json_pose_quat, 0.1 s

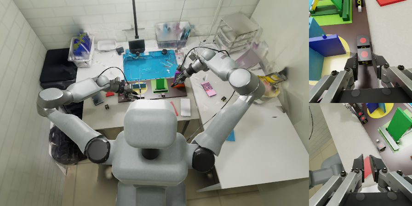R 505 -119 181, -17 60 -78, 87 -29 -41, 15. L 501 122 29, 11 -70 -70, -99 -16 0, 24. Camera -187 -14 1140, 50 1 -87, 4 -100 1
{"right": {"position": [0.505, -0.119, 0.181], "rotation": [0.318, -0.796, -0.506, -0.095], "gripper": 0.015}, "left": {"position": [0.501, 0.122, 0.029], "rotation": [0.252, 0.701, -0.599, 0.294], "gripper": 0.024}}

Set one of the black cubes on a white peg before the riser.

{"right": {"rotation": [0.317, -0.797, -0.506, -0.094], "gripper": 0.016}, "left": {"rotation": [0.251, 0.701, -0.599, 0.294], "gripper": 0.060}}
